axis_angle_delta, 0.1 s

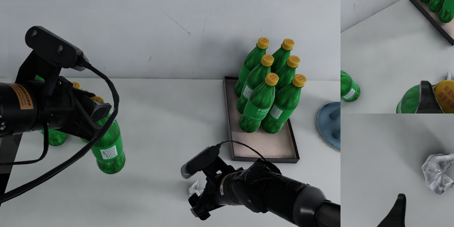R 216 -132 78, 26 19 -95, 60 -80 0, 76. L 264 80 358, 53 -47 -70, -63 -77 4, 28. Camera 2 -8 721, 56 -6 -83, -4 -100 5

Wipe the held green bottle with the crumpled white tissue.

right position: 1.3 0.7 -2.1; rotation: -0.12 0.20 -0.97 0.5; gripper: 7.0
left gripper: 0.0
